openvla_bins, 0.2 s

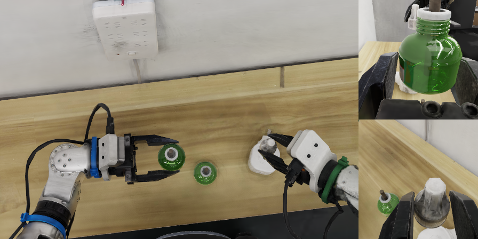R 151 46 878, -72 -38 58, 58 -78 21, 26. L -13 64 868, 100 -5 1, 5 97 -22, 43. Camera 1043, 0 -23 -97

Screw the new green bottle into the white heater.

142 132 144 127 132 139 0 128 128 128 128 128 128 0
